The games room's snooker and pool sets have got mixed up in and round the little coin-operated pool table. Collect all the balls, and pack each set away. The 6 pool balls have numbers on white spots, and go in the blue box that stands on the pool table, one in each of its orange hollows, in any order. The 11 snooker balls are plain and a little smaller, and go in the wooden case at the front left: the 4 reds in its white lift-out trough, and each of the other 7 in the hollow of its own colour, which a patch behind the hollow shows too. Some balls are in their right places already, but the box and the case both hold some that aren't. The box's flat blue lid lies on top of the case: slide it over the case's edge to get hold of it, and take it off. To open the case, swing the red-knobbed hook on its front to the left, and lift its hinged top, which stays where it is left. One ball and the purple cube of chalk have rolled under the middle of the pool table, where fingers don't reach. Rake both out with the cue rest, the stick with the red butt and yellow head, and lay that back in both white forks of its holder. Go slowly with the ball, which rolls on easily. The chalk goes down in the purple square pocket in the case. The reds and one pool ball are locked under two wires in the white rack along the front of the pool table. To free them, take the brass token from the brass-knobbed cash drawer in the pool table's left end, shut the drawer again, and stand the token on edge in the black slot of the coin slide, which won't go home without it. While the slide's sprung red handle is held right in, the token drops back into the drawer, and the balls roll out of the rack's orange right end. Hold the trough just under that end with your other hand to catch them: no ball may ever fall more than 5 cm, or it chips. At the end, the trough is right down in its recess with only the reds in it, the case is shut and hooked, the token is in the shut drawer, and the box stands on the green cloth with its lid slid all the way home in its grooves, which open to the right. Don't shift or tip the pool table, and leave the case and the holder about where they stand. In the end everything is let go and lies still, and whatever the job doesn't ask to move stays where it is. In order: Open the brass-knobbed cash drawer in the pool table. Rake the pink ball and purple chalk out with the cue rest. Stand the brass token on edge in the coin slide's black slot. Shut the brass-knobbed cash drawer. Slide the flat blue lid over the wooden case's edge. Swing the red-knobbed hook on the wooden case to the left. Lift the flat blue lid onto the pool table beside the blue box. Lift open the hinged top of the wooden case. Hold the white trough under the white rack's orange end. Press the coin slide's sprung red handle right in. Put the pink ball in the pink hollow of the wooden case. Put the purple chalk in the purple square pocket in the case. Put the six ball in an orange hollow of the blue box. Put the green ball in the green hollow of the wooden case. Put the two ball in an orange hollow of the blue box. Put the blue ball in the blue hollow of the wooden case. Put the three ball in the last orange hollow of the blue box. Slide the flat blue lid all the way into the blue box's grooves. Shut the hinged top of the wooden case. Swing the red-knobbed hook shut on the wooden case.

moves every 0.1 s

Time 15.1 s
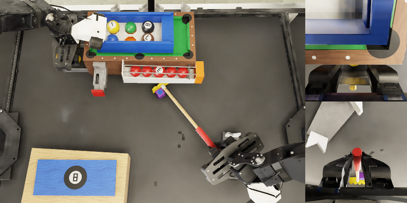C571 R543683281476591534417499444013 L451681345509600500498500400034

R521494470497501498490
R521494471497501498490
R522495471497500498490
R522496471
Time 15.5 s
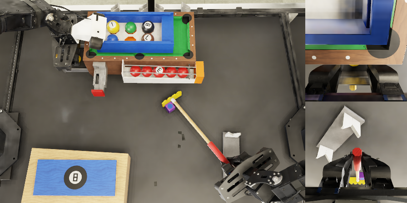C571 R550680269478593530417499444013 L451681345509600500498500400034

R522496470498501498490
R521496470
R520495470498500499490
R517494470497500499490
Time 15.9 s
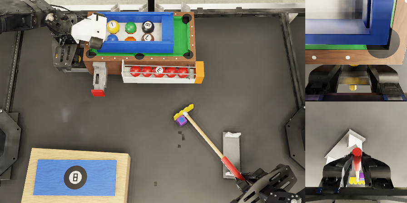C571 R557680261480593530417500444013 L451681345509600500498500400034

R516493471
R509495481
R503496489
R499497495
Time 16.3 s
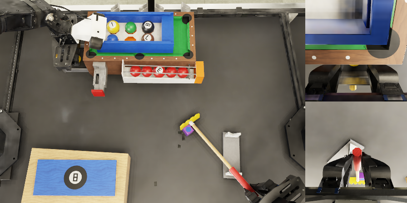C571 R562679254481594528418500443013 L451681345509600500498500400034

R498498497
R498498497
R498498497
R498498497
